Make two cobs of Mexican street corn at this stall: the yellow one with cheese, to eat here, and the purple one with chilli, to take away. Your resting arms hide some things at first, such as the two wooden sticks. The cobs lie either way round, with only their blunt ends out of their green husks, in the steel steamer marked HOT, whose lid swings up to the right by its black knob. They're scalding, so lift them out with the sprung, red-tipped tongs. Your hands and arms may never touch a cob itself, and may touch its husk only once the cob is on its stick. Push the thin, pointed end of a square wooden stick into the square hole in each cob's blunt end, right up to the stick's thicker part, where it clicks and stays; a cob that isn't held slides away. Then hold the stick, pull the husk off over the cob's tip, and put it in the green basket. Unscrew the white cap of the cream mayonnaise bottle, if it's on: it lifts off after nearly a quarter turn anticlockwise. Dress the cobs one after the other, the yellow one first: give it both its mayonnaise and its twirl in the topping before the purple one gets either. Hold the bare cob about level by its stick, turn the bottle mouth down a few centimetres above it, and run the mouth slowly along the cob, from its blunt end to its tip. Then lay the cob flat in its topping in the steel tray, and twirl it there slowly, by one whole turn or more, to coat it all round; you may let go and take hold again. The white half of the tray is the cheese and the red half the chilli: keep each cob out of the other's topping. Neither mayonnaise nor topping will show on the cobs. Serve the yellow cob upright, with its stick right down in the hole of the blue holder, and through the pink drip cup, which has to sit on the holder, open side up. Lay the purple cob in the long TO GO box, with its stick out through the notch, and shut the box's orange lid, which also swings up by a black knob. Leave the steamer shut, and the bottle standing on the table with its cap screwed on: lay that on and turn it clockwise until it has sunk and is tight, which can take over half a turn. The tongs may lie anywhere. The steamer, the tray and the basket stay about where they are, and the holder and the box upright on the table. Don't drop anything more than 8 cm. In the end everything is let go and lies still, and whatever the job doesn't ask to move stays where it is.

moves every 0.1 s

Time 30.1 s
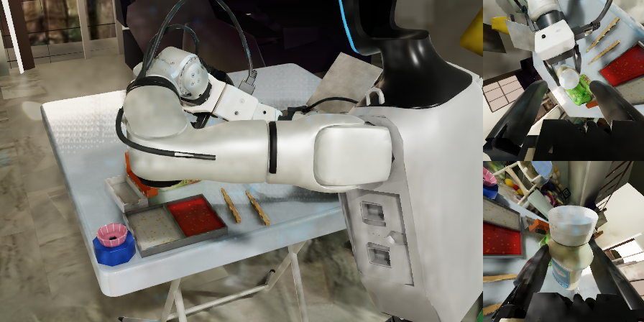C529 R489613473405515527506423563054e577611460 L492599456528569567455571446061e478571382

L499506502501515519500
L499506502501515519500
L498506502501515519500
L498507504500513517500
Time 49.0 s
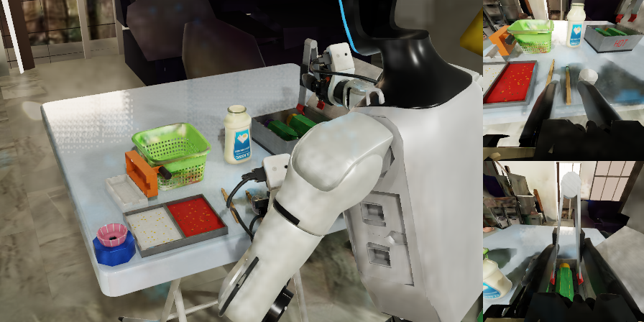C529 R537609532453507588588499547042e578617453 L509636453471538588595499531024e502616371

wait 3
R500515500501501502500 L500510505
R500529500503502504500 L499520510
R501538500503502503500 L499525509
R502536500503501501500 L500525504
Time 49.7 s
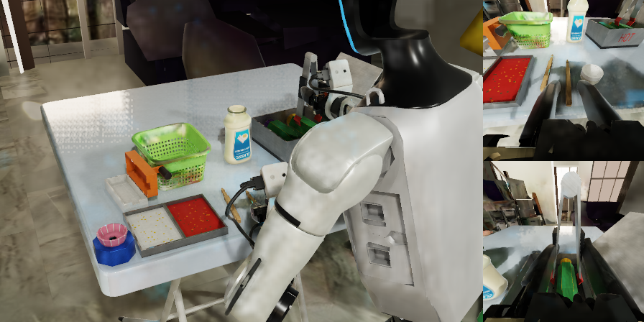C529 R536617532455503589589502545042e576618450 L509641455471538588595498532024e504617373

R502523500 L501517500
R501515500 L502510499
R499505500 L502504500
R499503499 L502502500
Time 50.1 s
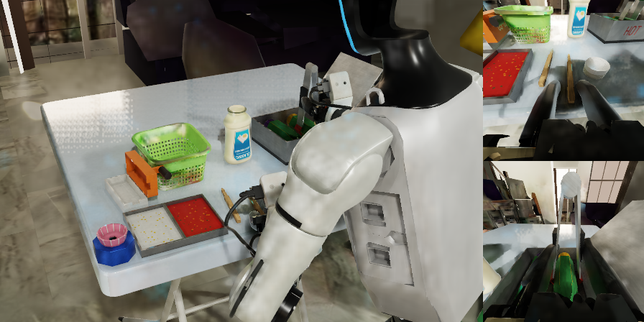C529 R537622532455501589589501545042e575619449 L508646455471538588595499532024e505618373

R499502499499499500460 L502501500500501500476
R499502499500499500460 L502500500500501500476
R499501499500500500466 L502500499500501500488
R500501500500500500466 L502500499500501500492
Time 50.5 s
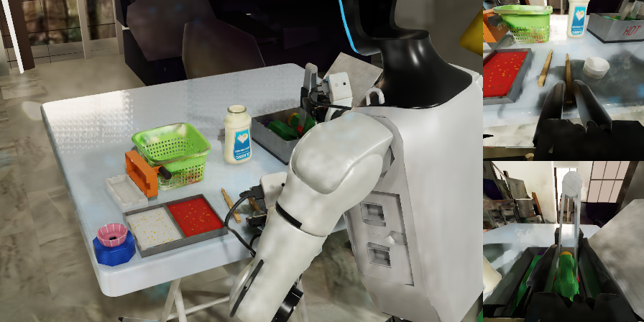C529 R537623532455502589589501545034e575619449 L509646455471538588595499531009e505618373

R500500500500500500466 L502500500500501500492
L502500500500500500492
R500482500 L500485500
R499465500 L499470500
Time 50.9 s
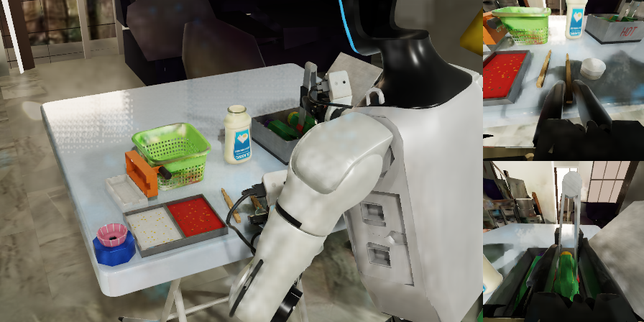C529 R536620532455502589589500545034e576619449 L509643455472537589595499530009e504617373

R499453500 L488465492501507503492
R499452500 L477470483501514505492
R504465491501493500490 L470475479502518507492
R508477482502487500490 L475471484504519504492
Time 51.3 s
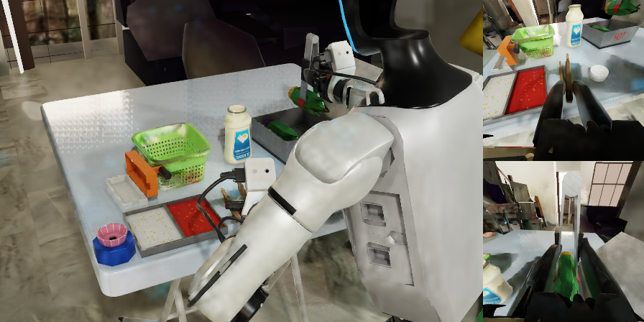C529 R537606531451501587587499549034e579617452 L501634449483536592599508515009e494607365

R508488483502487500490 L482477490504513502492
R506487482503486501490 L480476490504513503492
R507486479505484501490 L478475488504515504492
R508489483504487501490 L476479489504511505492
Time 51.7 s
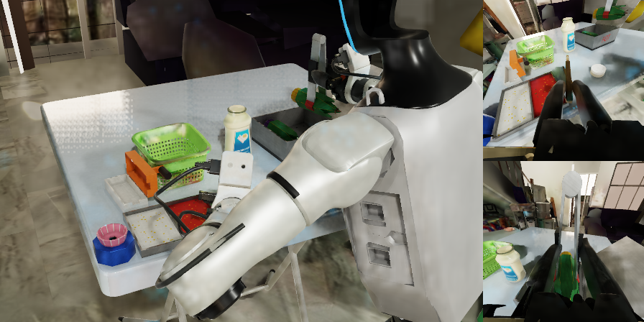C529 R539604524436500577577496564034e587616449 L494628443499534594599513497009e488596358

R505486481505486502490 L477478490505512504492
R503487477506483501490 L476477489505515505492
R500488472507480500490 L471477485504517508492
R496488471507480501490 L475476488505518508492
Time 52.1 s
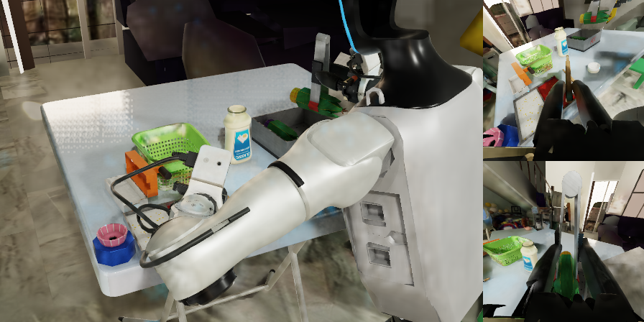C529 R539601515421495561562492578034e592615447 L489622439517532593595519476009e487589355

R492491470506480501490 L480479491505518509492
R490493470506480501490 L483481493505518509492
R489494470506479500490 L488484495505518509492
R488496470506479500490 L491486496505517509492
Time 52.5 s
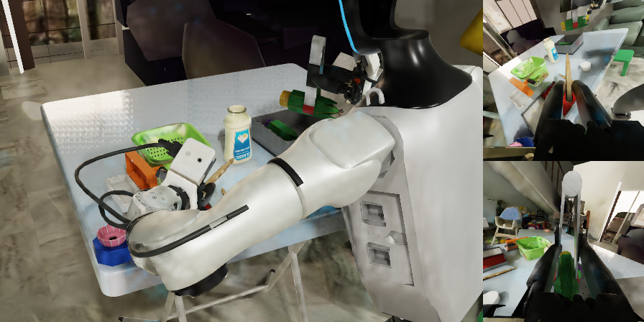C529 R534599504408491538539485591034e595614446 L487618436538530588584528454009e485588357

R489499471505480500490 L493487496504517510492
R489499470505480500490 L493488496504518510492
R490499471505480500490 L493488497504518510492
R491498471505480500490 L492488497505517509492
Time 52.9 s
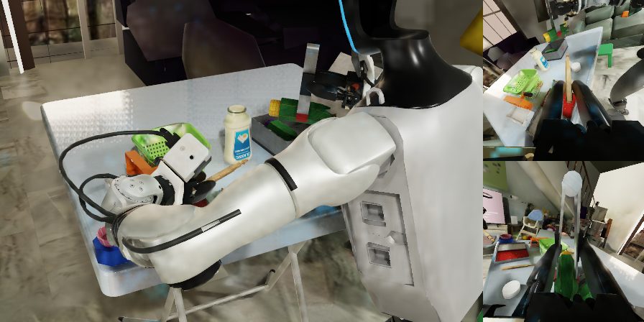C529 R529598494402491516518479596034e595613447 L488616435554532578569536438009e484589362

R493498473505480500490 L497490503504510507492
R494498473505480500490 L501492509503503503492
R495499474504480500490 L501493508
R496499474504480500490 L498494506
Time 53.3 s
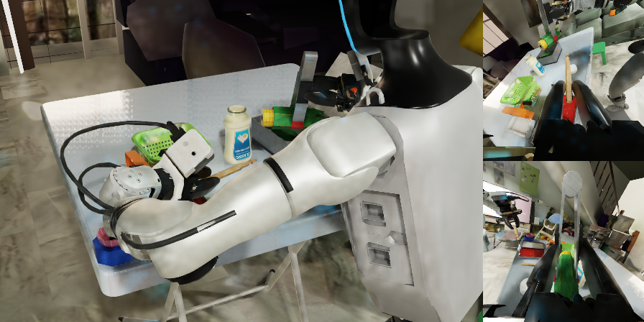C529 R526598482401492487490471595034e594612450 L490615436561533572560541431009e483590365

R498499474504480500490 L494494504502497501492
R499499475504480500490 L493494503502497501492
R500500475504480500490 L493493503502497501492
R500500476504480500490 L492493502502497501492
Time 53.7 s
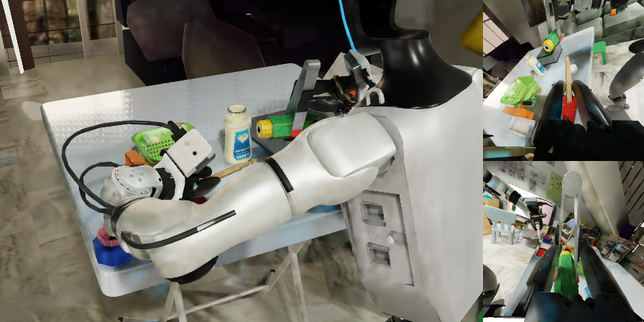C529 R524598472408494462466465587034e592611453 L490615436560533573560541432009e483590365

R500500478503481500490 L493494502502498500492
R500499481503484500490e500491512 L495495502
R500499485502487500490e503490511 L497496501
R501499492500492500490 L500497501
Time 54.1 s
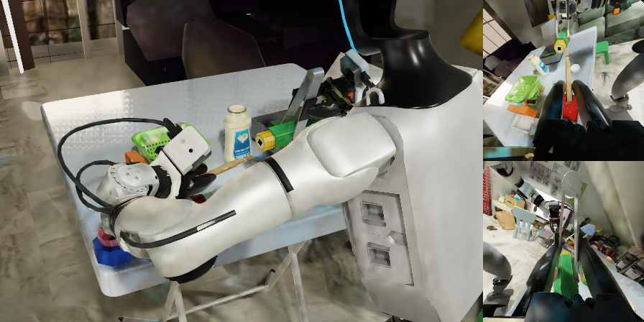C529 R524599465417499444449460576034e591609457 L488614436558533574561542433009e483590365

R500498494498495501490
R501498496499495501490
R501497494500494501490
R501497495501494501490e503490509
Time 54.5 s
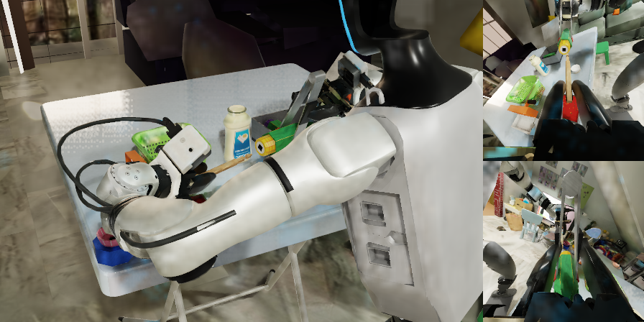C529 R524599462423499437442459571034e590608458 L488613437558532574561542433009e483590365

R500498495500495500490e505488509
R500497496500495501490
R499497498498498502490
R500496502
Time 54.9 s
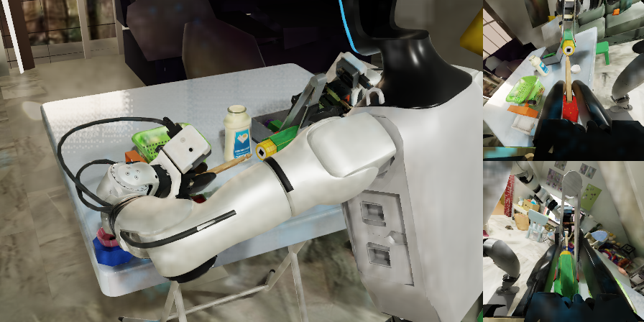C529 R524599459427501432438458566034e591606460 L488613437559532574561542433009e483590365

R500497504
R501497505
R501496505
R501496505
R500497504
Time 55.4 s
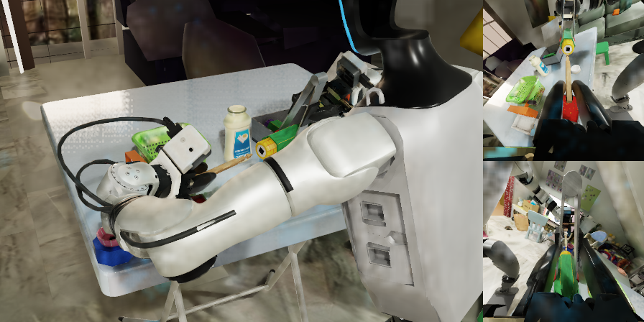C529 R524598460427500432438458567034e591606460 L488613437559532574561542433009e483590365

R500499503
R500500502
hold
hold
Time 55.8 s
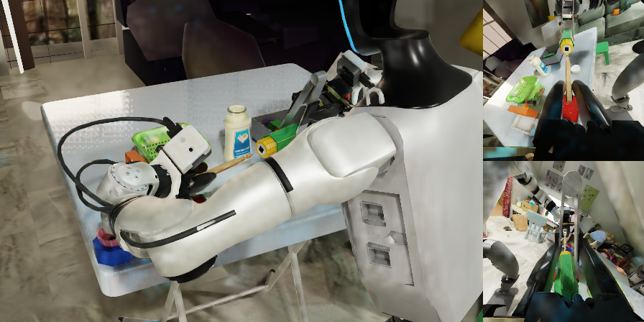C529 R524598460426499433439458568034e591606460 L488613437559532574561542433009e483590365

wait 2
L502500502499499500492
L504499503
L504500504
L504502504498500501492
